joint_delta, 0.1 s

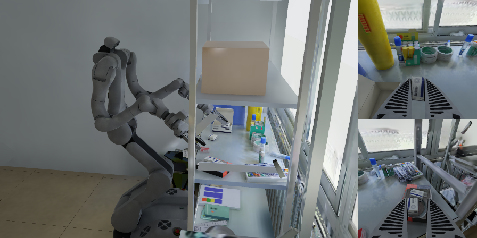R joints -100 0 2 -141 26 -62 -44, 284 -340 117, 77 -37 -52, -43 -90 1, 49. L joints 72 -5 13 -111 -1 70 5, 435 70 104, 79 -15 -59, -19 -98 0, 31. Base. Camera 305 -1879 828, -8 94 -34, 100 9 0

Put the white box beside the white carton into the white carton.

R500500500500500500500501 L499503497498497503497469 B500500500
